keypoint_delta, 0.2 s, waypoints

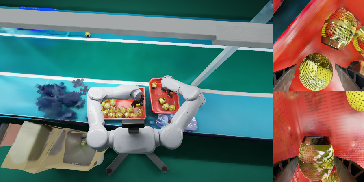R 314 1268 448, 27 96 2, -96 26 13, 54. L 9 1266 326, 13 98 -15, -74 0 -67, 64. Camera 1310, -1 94 34, 100 1 0

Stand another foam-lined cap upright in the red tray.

R496462500465510506519493494 L498469501502502502510497506
